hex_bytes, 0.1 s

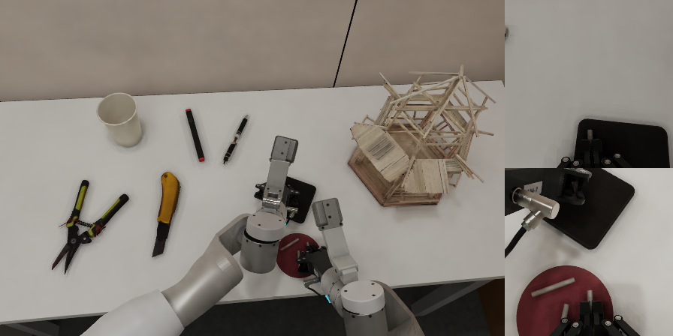R 123 855 277, -17 77 62, 96 0 26, 3. L 63 849 422, 16 67 73, 98 0 -21, 3. Camera 870, 1 88 48, 100 -1 0

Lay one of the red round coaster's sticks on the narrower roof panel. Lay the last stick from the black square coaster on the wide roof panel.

80F8017F08018097FEFFF8008008007FF7F9801FFF
